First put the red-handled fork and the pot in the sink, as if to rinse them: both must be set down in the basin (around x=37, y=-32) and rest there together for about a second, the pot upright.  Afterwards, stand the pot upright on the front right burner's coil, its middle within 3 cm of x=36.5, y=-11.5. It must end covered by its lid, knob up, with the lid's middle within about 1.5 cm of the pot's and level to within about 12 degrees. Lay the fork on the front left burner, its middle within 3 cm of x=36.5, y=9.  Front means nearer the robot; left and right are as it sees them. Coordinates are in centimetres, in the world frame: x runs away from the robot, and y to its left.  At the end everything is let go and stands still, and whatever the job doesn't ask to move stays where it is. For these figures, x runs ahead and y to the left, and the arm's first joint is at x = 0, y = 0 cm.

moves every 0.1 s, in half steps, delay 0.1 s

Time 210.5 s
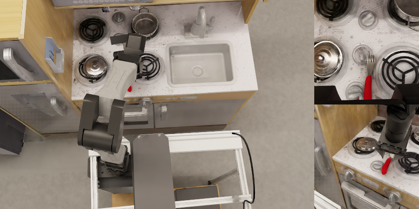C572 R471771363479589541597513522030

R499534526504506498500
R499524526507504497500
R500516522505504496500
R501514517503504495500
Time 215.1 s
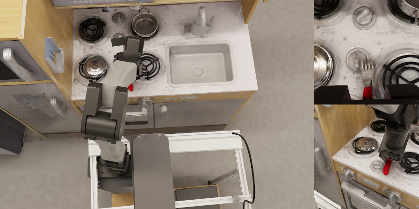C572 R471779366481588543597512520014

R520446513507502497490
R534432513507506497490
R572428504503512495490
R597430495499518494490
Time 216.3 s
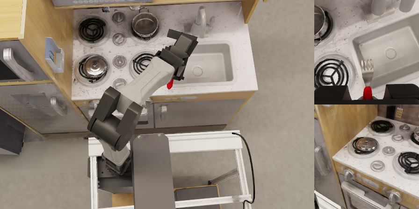C572 R514762364511589545594506467014

R666518517492544494490
R660528520489526498490
R633542528484502502490
R610550533481482504490
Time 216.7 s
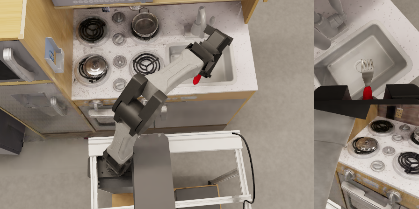C572 R540764369522589540584503447014

R578556535479468506490
R551560532478460507490
R527552518481464511490
R516546508482470509490
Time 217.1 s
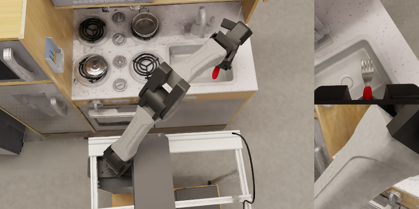C572 R554771376517592537591500458014

R506534499487480508490
R502526494491486506490
R500522493492492504490
R503520495495496504490
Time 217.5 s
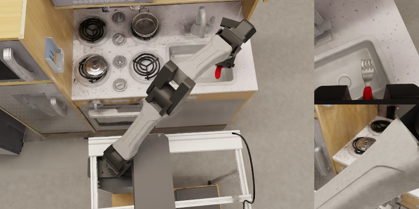C572 R555773377510594534594501467014

R507520497
R507522500
R507520500
R506518499
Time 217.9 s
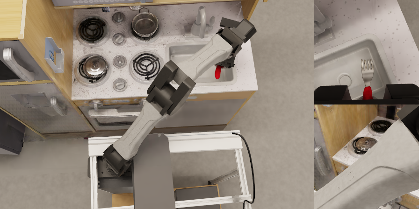C572 R555774377509594533595502469014

R503512495
R506502499
R504498501
R503496502
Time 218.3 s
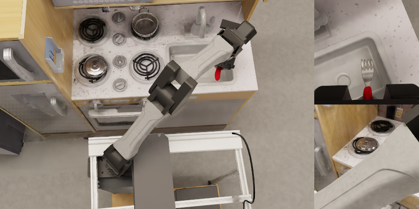C572 R555776376508594532595502469014

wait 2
R501508503
R501516506
R501536510
R500556514
R499574519498500499490
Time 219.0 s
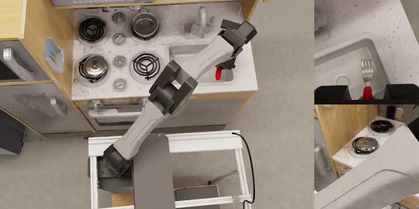C572 R556777377509594532595502469014

R495586518
R494586520
R492580519
R494566513496504499490
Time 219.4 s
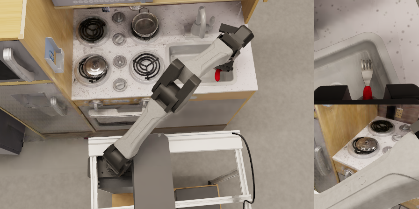C572 R556788379508594532595502469014

R496552509
R497534508
R499524509
R498520506
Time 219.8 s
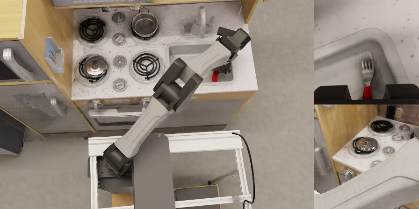C572 R556795380507595531595503469014

R499518504
R499518504
R499518504
R499516504
R501516503
R501514503
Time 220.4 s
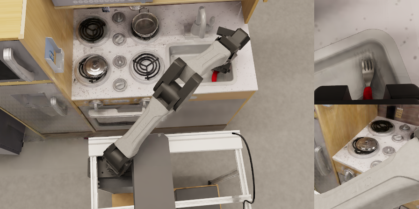C572 R556795381507595531595503469014

R501510498
R502506497
R502506497
R502504497
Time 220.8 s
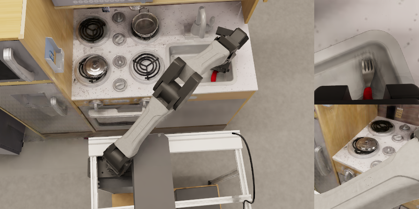C572 R555796381508595531595502468014

R502504497
R502504497
R502504497
R499504497
R499504497
R501504498
R502504497
R499504497
R499504497500500500524
R499504497500500500524
